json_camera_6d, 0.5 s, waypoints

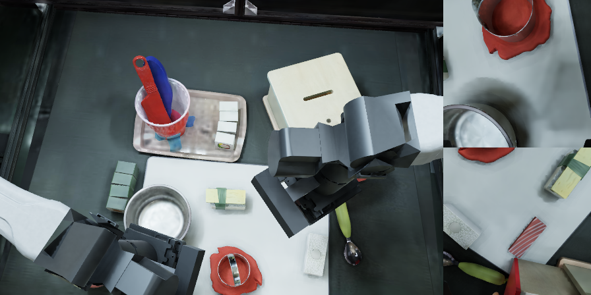R 169 53 683, -13 37 92, -54 -80 25, 44. L -130 179 713, 33 23 91, -28 95 -13, 37. Camera 796, 0 -35 -94
{"right": {"position": [0.169, 0.053, 0.683], "rotation": [-0.833, 0.462, -0.303, -0.538, -0.804, 0.253], "gripper": 0.044}, "left": {"position": [-0.130, 0.179, 0.713], "rotation": [0.900, 0.211, -0.381, -0.280, 0.951, -0.134], "gripper": 0.037}}

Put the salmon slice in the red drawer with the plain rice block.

{"right": {"position": [0.143, 0.061, 0.689], "rotation": [-0.958, -0.004, -0.287, -0.098, -0.936, 0.338], "gripper": 0.043}, "left": {"position": [-0.131, 0.177, 0.719], "rotation": [0.902, 0.216, -0.373, -0.283, 0.950, -0.134], "gripper": 0.037}}
